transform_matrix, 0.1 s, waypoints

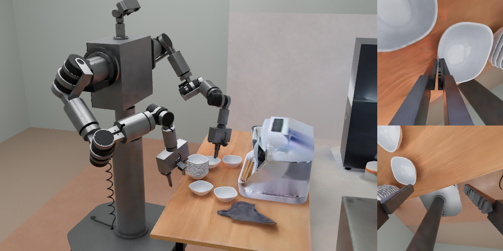R 383 -281 138, 5 23 -97, -33 -92 -23, 78. L 421 178 51, -9 -27 -96, -34 -90 28, 3. Camera 937 -1682 922, -32 88 -34, 94 34 0
right matrix: 0.943 -0.330 0.052 0.383 -0.333 -0.916 0.226 -0.281 -0.027 -0.230 -0.973 0.138; gripper: 0.078
left matrix: 0.936 -0.341 -0.091 0.421 -0.353 -0.896 -0.268 0.178 0.009 0.283 -0.959 0.051; gripper: 0.003

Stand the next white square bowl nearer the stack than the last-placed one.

right matrix: 0.943 -0.329 0.052 0.383 -0.332 -0.917 0.222 -0.281 -0.025 -0.226 -0.974 0.138
left matrix: 0.936 -0.345 -0.078 0.422 -0.352 -0.897 -0.267 0.178 0.022 0.277 -0.961 0.043; gripper: 0.000
